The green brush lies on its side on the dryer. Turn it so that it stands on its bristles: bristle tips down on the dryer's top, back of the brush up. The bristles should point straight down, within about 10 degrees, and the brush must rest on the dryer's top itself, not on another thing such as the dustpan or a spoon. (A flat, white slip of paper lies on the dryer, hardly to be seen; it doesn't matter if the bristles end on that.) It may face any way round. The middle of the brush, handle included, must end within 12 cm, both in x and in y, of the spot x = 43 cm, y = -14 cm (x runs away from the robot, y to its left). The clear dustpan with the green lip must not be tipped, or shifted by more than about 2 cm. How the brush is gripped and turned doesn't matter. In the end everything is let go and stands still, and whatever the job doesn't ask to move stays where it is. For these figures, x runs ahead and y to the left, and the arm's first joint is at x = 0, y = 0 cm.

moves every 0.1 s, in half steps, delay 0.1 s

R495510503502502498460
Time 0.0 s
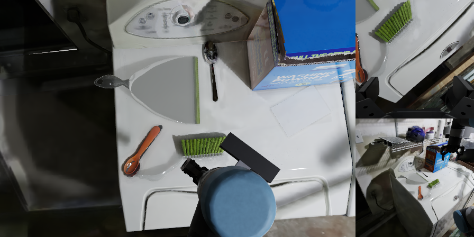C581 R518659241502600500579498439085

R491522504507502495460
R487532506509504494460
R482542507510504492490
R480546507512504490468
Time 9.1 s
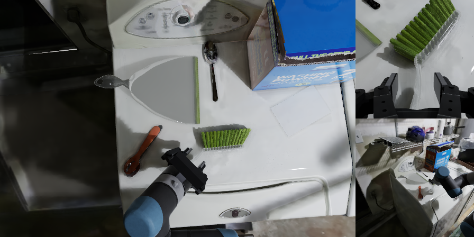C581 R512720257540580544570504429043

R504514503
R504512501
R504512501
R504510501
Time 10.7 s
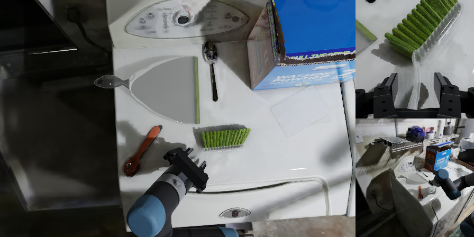C581 R513725257540580544570504429043

hold
R502502500500500500468
R502500500500500500482
R502500500500500500490
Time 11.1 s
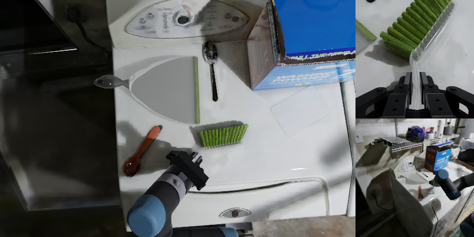C581 R513725257540580544570504429010

R500500500500500500490
R500500500500500500490
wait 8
R502482500494498497490
R506462501489496494490
R514444501476492487490
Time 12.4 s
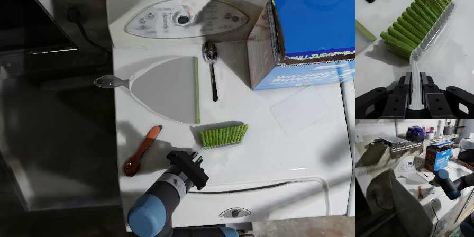C581 R514725257541581543571503429010

R520430502464490483490
R526430503455486478490
R530430503450484474490
R532440502448484474490
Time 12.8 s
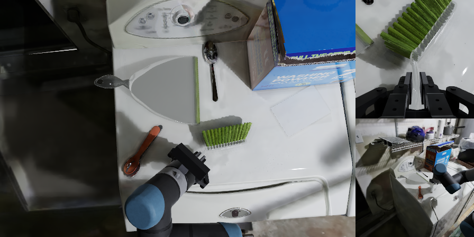C581 R516718257545583532573486433010

R532448502446484474490
R532454502446484472490
R532460502446482472490
R533464498446482472490
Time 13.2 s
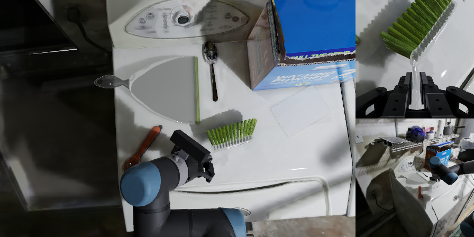C581 R520713257553583516574464444010

R533468496444482473490
R533470496444482473490
R533474496444482473490
R533476498444482471490
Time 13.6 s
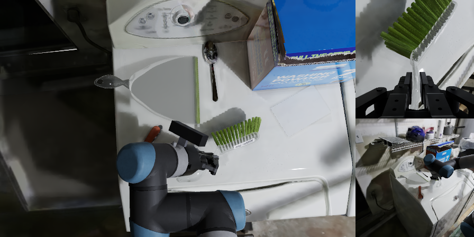C581 R524710256561579501573444460010

R533478498444482471490
R532480502444482471490
R534482502444482471490
R533484506444482473490
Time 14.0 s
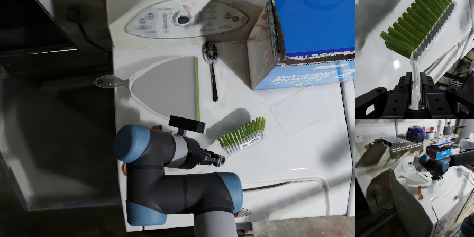C581 R528708255570570488567429480010

R533486508444482473490
R525488509459486480490
R521494508463488481490
R519498510466488484490
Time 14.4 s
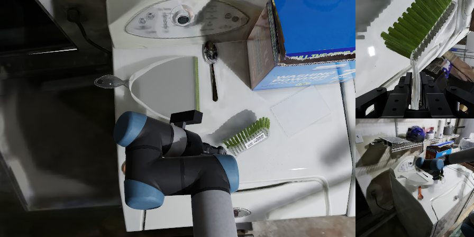C581 R532707255578559479560420501010

R519502510466490484490
R515502509474492487490
R512502510476492487490
R512504510478492488490
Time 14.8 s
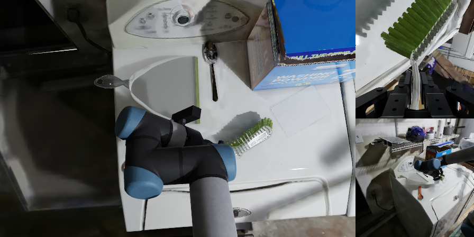C581 R534707256582551474555418513010

R512504510478492488490
R512504510478492488490
R510504510479492490490
R509502508485494493490
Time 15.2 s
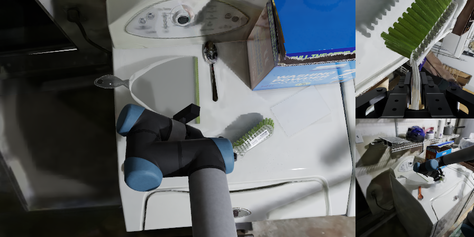C581 R536708256585544472551417523010

R507502507487496494490
R505502507491496494490
R505504507491496494490
R504504509491496494490
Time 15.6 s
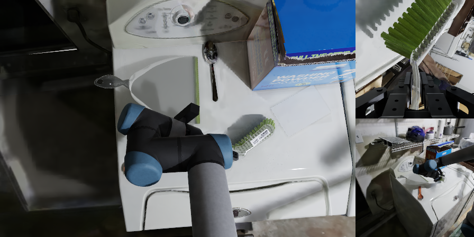C581 R537709257587541471548417528010

R504504509493496495490
R504502509493498495490
R503502507492498497490
R503502507492498497490
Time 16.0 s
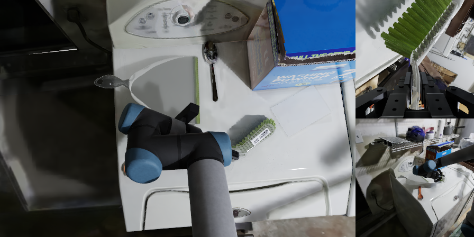C581 R537710257588538471546417532010

R503502507492498497490
R503502507494496497490
R505502507495496495490
R505502507495496495490
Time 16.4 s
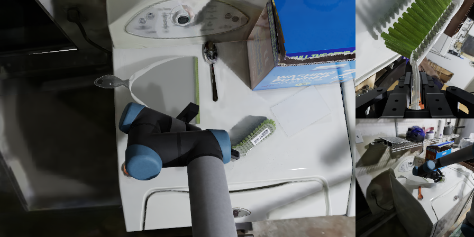C581 R538711257589536471545418535010

R505504507493496495490
R503504507492498497490
R501502506
R501500506
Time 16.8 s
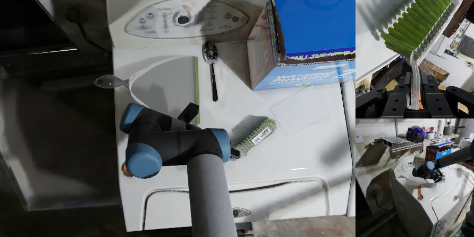C581 R538711257590533470543418538010

R501498506
R501498504
R499498504
R499498504
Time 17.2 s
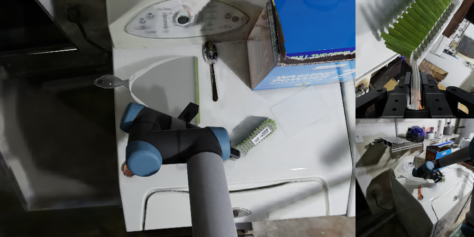C581 R538711258590533470543418539010

R499498504
hold
hold
hold
hold
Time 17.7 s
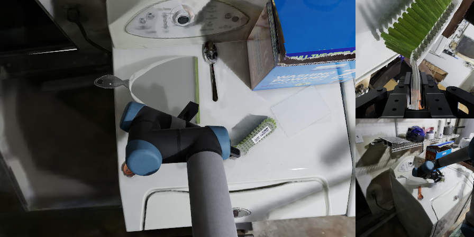C581 R538711258590533470543418539010

hold
R500502498
R500504498
R500506498
R500508498
R500510498
R500510498
R500510498
R500510498
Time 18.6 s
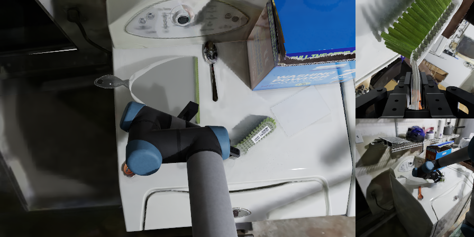C581 R538712259590533470543418538010

R500512498
R501512496
R501512496
R501512496
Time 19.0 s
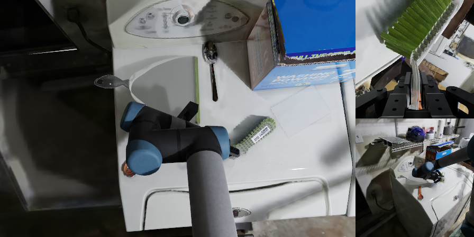C581 R538713259590533470543418538010

R501512496
R500512498
R500510498
R500508498
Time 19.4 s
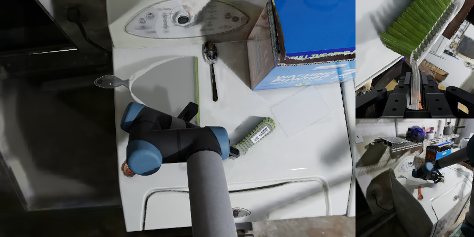C581 R538714259590533471543418538010

R500500500
hold
R500498500
hold
R500498500500500500533
R500500500500500500533
R500500500500500500533
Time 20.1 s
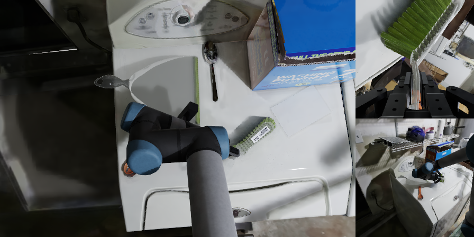C581 R538714259590533471542418539010

R500500500500500500533
R500500500500500500526
R500500500500500500511
hold
